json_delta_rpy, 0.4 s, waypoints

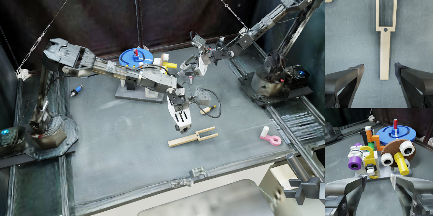R 116 -103 122, 40 78 -48, 86 -50 -11, 42. L -147 -12 87, -1 -23 -97, -100 4 0, 46. Camera -712 228 864, 64 -19 -74, -29 -96 0

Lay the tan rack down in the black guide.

{"right": {"position": {"x": 17.8, "y": -29.9, "z": -12.6}, "rotation": {"roll": -2.5, "pitch": 14.7, "yaw": -8.2}}, "left": {"position": {"x": -15.1, "y": -19.4, "z": -21.0}, "rotation": {"roll": -0.9, "pitch": 0.3, "yaw": 0.0}}}
